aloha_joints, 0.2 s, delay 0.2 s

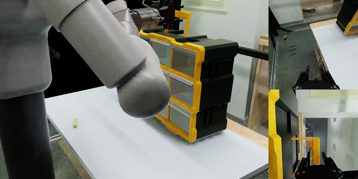R joints 29 33 -60 -117 -67 50 21, 517 -39 380, 98 22 0, 0 0 100, 35. L joints -23 112 100 -110 -72 -41 -3, 247 475 164, 78 -21 -59, -27 -96 -2, 31. Camera -113 -732 478, 51 78 -37, 84 -55 0
[-0.408, 1.949, 1.750, -1.927, -1.261, -0.709, -0.060, 0.44, 0.511, 0.568, -1.046, -2.037, -1.172, 0.868, 0.373, 0.50]

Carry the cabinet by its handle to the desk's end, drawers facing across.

[-0.415, 1.953, 1.765, -1.918, -1.323, -0.731, -0.077, 0.45, 0.492, 0.557, -1.027, -2.035, -1.190, 0.848, 0.382, 0.50]
